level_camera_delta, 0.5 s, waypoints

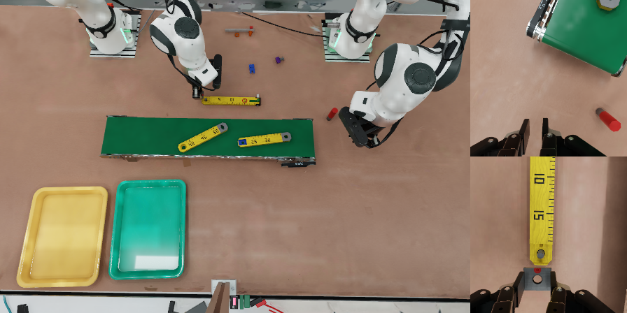R -131 979 589, 0 100 0, -1 0 -100, 34. L 413 874 361, 0 100 1, -40 -1 92, 20. Camera 1036, 1 95 32, 100 -1 0

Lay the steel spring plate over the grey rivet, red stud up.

R521514499500501500466 L500500500499500500501
